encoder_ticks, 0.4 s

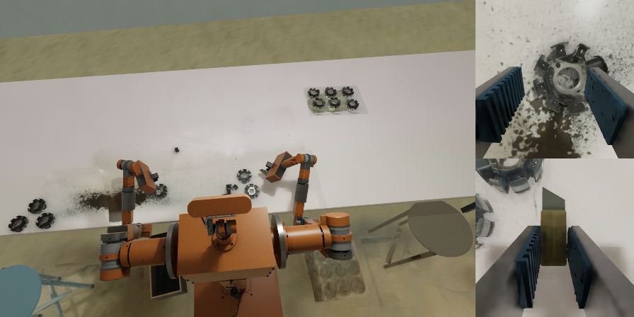R joints 120 -90 -78 -96 23 112 -56, 465 -233 73, 26 41 -87, 84 -55 -1, 19. L joints -108 -80 96 -114 -29 122 47, 446 386 73, 10 -24 -97, -93 -37 0, 48. Camera -177 -35 1320, 51 -3 -86, -8 -100 -2
3408,1028,1157,954,2313,3326,1408,19,817,1135,3136,748,1720,3434,2587,48

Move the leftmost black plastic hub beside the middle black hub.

3408,1028,1157,954,2313,3326,1408,0,839,1141,3137,789,1733,3375,2614,47
